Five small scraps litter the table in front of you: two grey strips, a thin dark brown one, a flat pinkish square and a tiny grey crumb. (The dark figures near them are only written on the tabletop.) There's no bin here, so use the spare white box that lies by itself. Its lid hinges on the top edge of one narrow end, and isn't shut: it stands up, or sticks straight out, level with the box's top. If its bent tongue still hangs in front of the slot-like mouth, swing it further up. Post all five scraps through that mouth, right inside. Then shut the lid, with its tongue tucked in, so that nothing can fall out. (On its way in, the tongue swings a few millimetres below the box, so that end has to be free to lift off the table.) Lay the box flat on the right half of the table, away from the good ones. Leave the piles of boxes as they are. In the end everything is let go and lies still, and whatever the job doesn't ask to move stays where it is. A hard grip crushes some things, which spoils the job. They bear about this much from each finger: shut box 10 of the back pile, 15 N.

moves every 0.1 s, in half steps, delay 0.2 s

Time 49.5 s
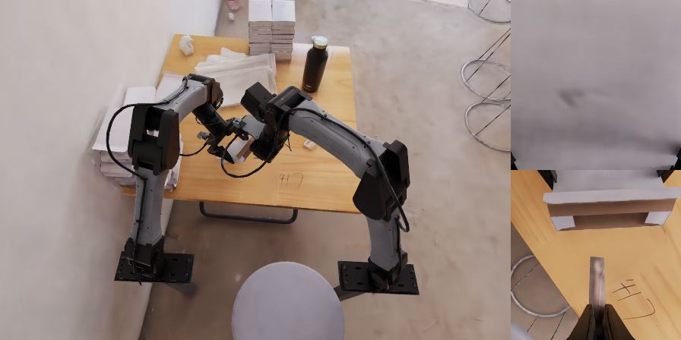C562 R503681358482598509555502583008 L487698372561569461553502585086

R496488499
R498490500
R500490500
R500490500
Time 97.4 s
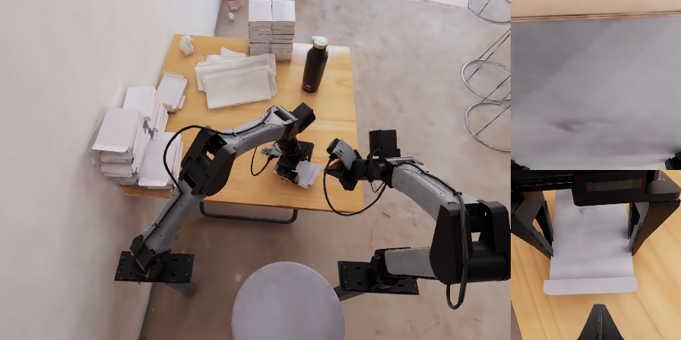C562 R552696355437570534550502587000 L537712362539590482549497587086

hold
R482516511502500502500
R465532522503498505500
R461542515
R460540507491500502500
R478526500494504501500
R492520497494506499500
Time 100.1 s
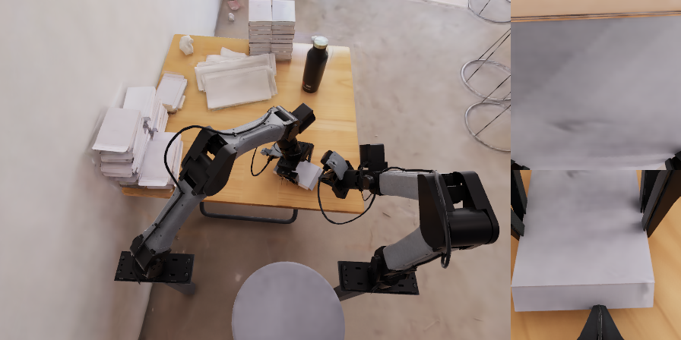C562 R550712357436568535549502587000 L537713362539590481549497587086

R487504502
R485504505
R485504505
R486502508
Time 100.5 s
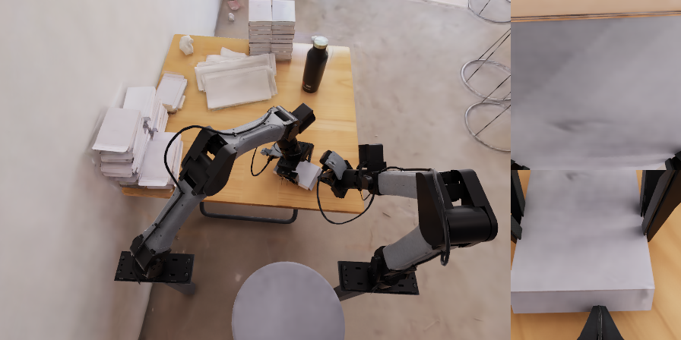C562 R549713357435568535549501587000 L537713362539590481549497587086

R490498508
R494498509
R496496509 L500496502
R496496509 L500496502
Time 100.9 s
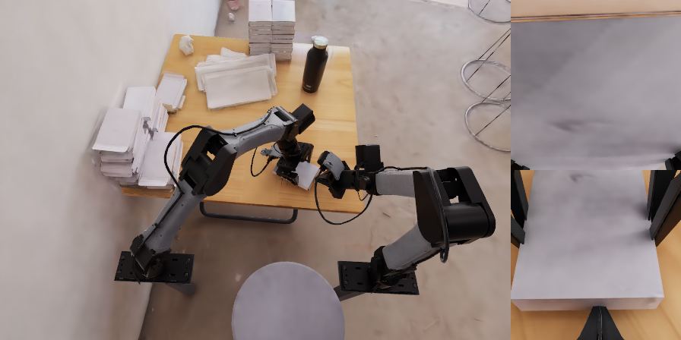C562 R548714357435568534548503588000 L536713362539590481549498587086

R496496509 L500496502
R496496509
R498494512
R498494510
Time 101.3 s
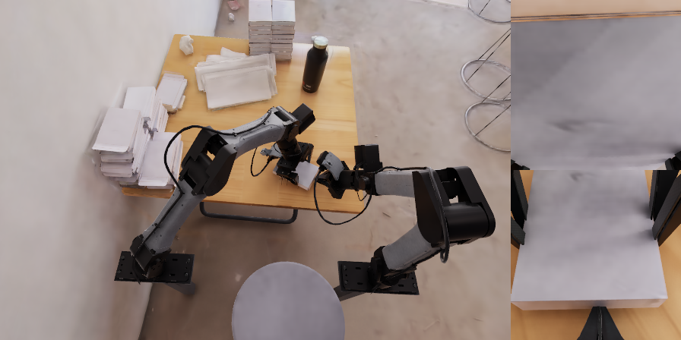C562 R547714357435568534549503587000 L536713362539590481549498587086

R498494510
R499494506
R499496504
hold
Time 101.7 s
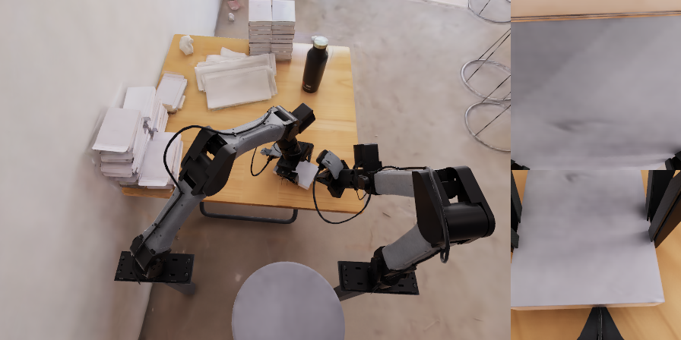C562 R547714358436569535550502587000 L537713362539590481549497587086

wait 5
R509500494
R521500488
R528496483 L500510500
R530492481 L502516500
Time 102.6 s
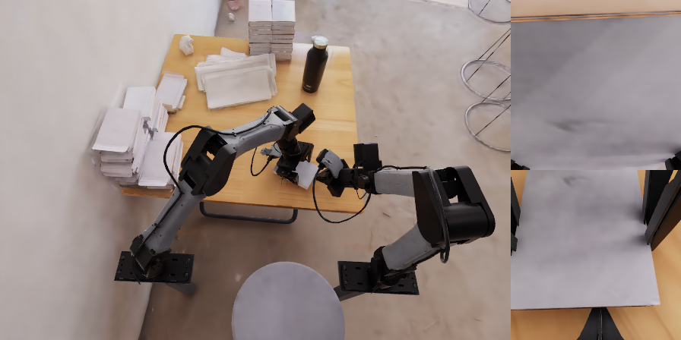C562 R547713358436569535550502587000 L536713362539590481549497587086

R526488482506496501500 L502520500
R520490479506496501500 L502520502
R517492477504496503500 L500522500
R515492474 L500522500
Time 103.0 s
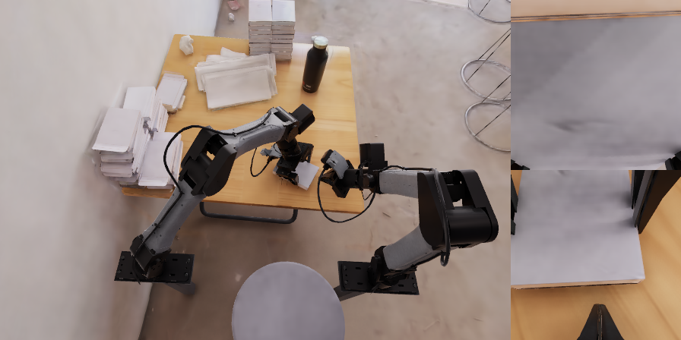C562 R551713357437569535551503586000 L536713362539590481549497587086

R517494473 L502520502
R515494472 L502520502
R511496476 L502520502
R506500479 L500520500
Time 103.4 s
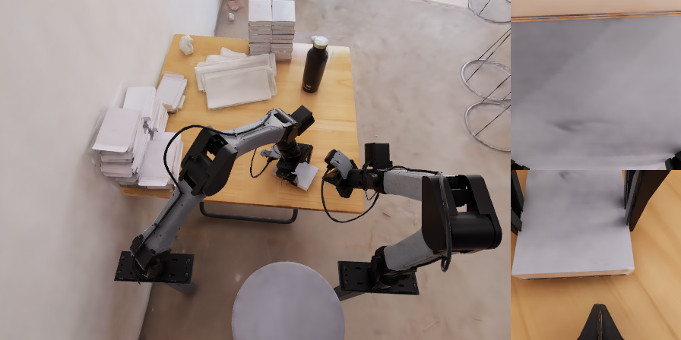C562 R554711357437569536551502586000 L536715362539590481549497587086

R504502478 L500520500
R504504478 L500518500
R504504478 L500516500
R504504478 L500516500
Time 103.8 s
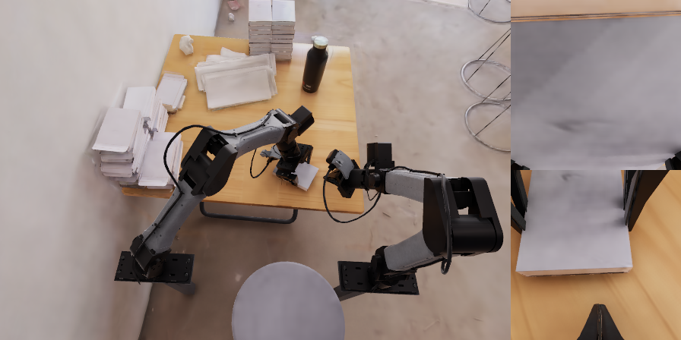C562 R554710356437569536550501587000 L536715362539590481549497587086

R503502484 L500516500
R502500490 L498516500
R499500494 L498516498
R498500498 L498516498
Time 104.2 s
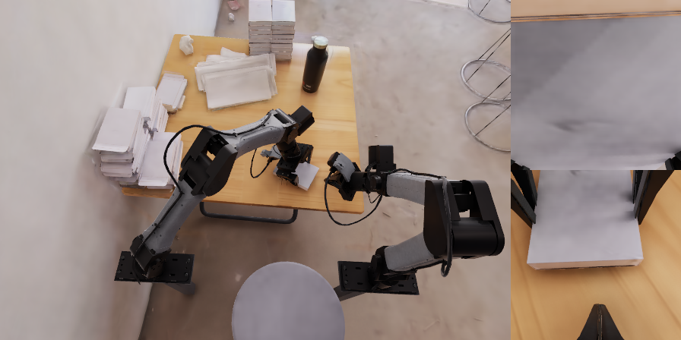C562 R555711354436568535550502587000 L537715362540590482549496587086

L498516498
L498514498
L498512498
L500506500
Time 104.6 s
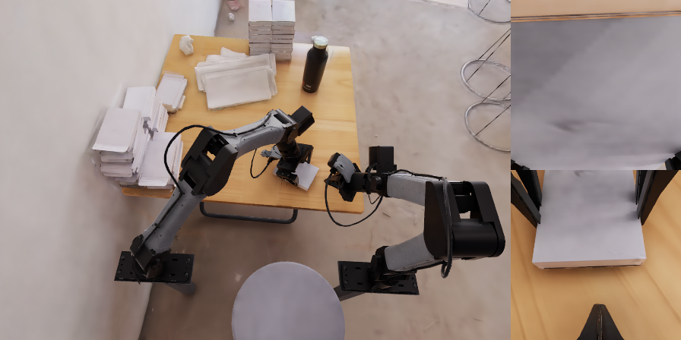C562 R555711354436568535549502587000 L537716362540590482549496587086

hold
hold
R518476493498500498514 L500500500498500500512
R533452486498500498511 L500500500498500500512
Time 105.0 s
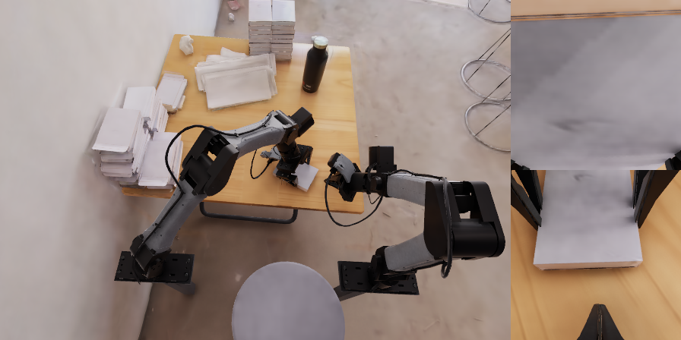C562 R555711354436568535549502587000 L537717362539590481549497587086

R530442502509498498506 L500500500498500500507
R522432524517496495528 L502490502
R518438522511496494529 L502484502
R521436520510496492540 L502470509
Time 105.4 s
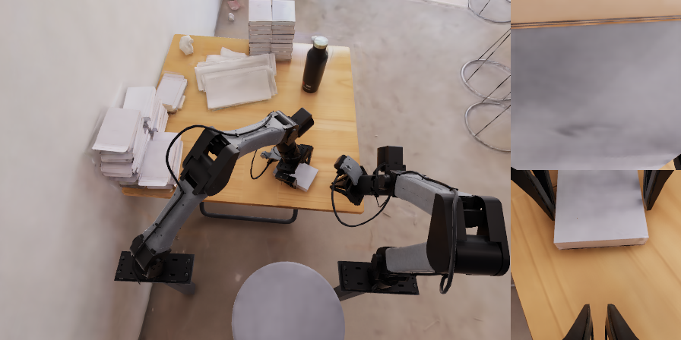C562 R559707348437571531550508586019 L536718362539590481549498587097

R522434524512498490530 L501454514
R524434525512498490540 L492428521503500494500
R526436523508498487531 L481412527505500493500
R522454524510500488516 L469418527505502493500
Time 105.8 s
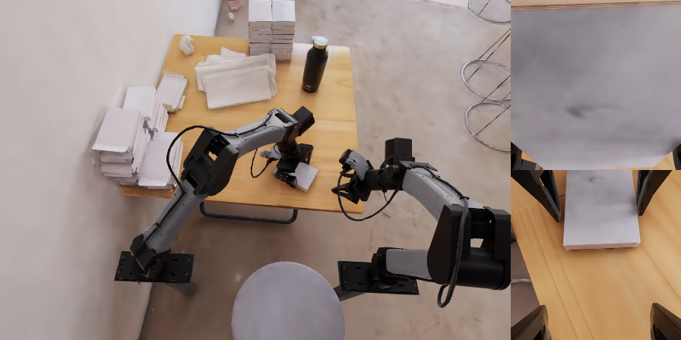C562 R560700348437572529549508587067 L536716361537590479549500587097

R516470525512500490500 L471418525508502489500
R512484521510500492500 L476416518510504488500
R513486519507500493500 L480414511511504486500
R511486518507500493500 L481424503508504487500
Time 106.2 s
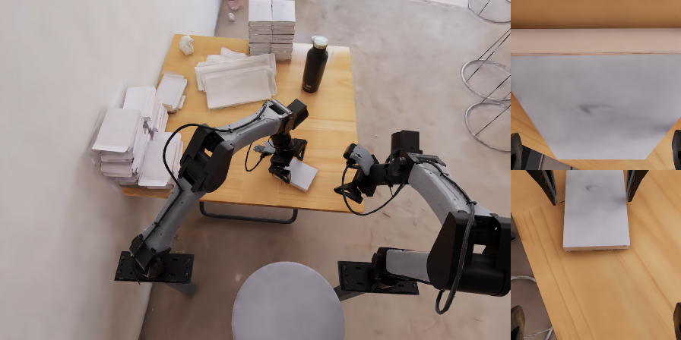C562 R562693348439573529549506587097 L530712363534591477548504588097

R511486520507502493500 L480438498506504491500
R507492516505502495500 L480448498505502493500
R506496509 L480450498505502493500
R503498505 L480446500505502493500
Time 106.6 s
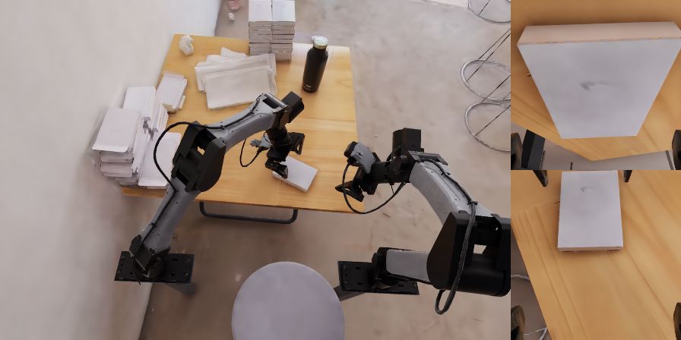C562 R563692349440574531548503587097 L528706365537591479548500588097

R501498504 L483444503506502491500
L487448502506502491500
L490452498505502493500
L494456497505502493500
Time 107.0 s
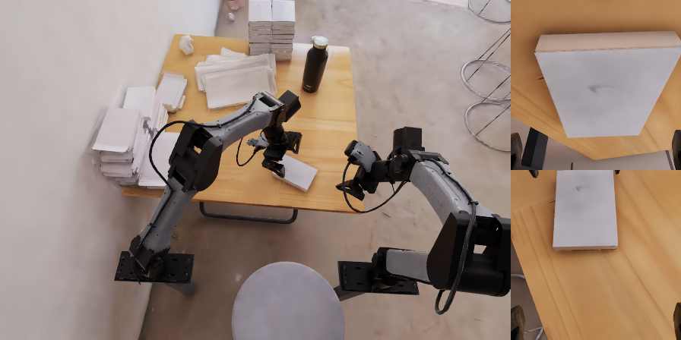C562 R564692350441574532549502587097 L525705365537591479548500588097

L494456497505502493500
L494456497505502493500
L496454499505502493500
L498458502505502493500
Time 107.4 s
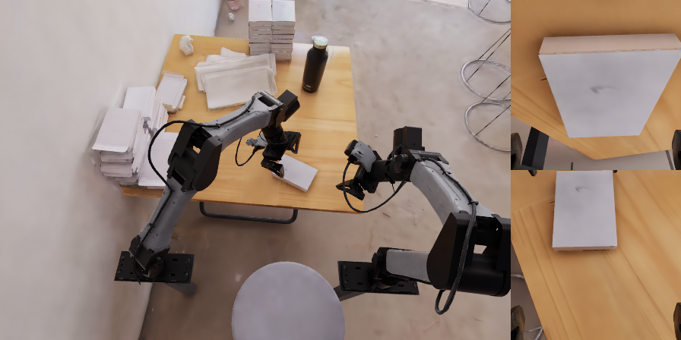C562 R564692351441574532549501587097 L525704365537591479548501588097

L500474502503502494500
L500492500
hold
hold
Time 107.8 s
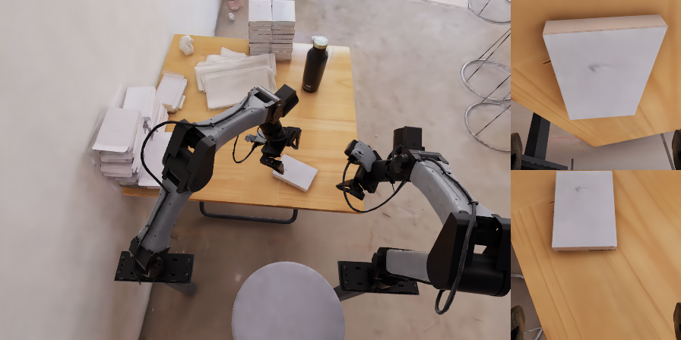C562 R564692351441574532549501587097 L524699365540590481549496587097

hold
hold
hold
hold
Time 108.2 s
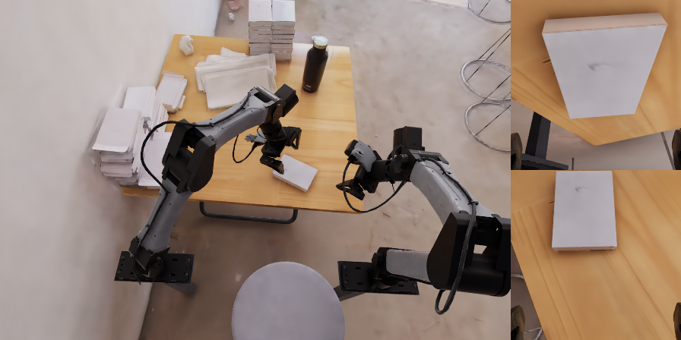C562 R564692351441574532549501587097 L525699365540590481549496587097

hold
hold
hold
hold
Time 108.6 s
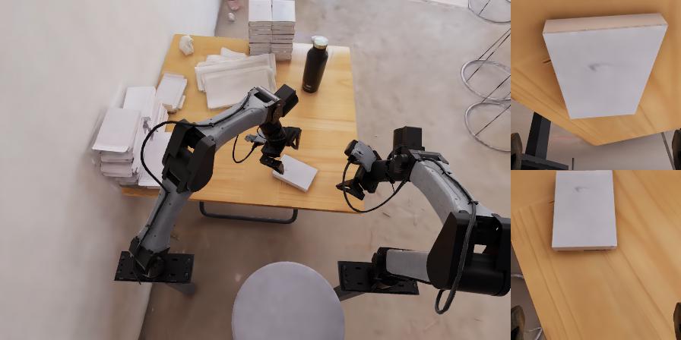C562 R564692351441574532549501587097 L525699365540590481549496587097

hold
hold
hold
hold
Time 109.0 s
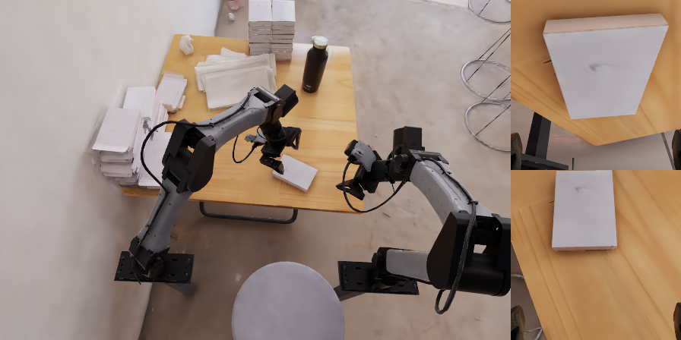C562 R564692351441574532549501587097 L524699365540590481549497587097

done
